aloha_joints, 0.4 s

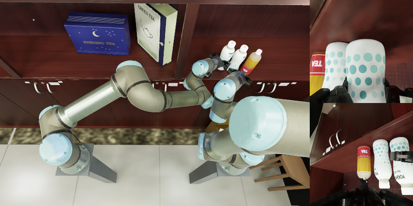R joints 82 -98 156 -205 -120 19, 391 -457 215, 65 -60 -48, 68 74 0, 0. L joints 24 -19 48 -185 -75 -7, 603 -447 91, 60 -69 -41, 75 66 0, 54. Camera -181 1 947, 48 -1 -88, 0 -100 1
[0.418, -0.329, 0.840, -3.223, -1.311, -0.115, 0.62, 1.425, -1.716, 2.720, -3.577, -2.102, 0.324, 0.01]

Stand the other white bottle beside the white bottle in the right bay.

[0.418, -0.311, 0.837, -3.238, -1.311, -0.115, 0.17, 1.425, -1.716, 2.720, -3.577, -2.102, 0.324, 0.00]
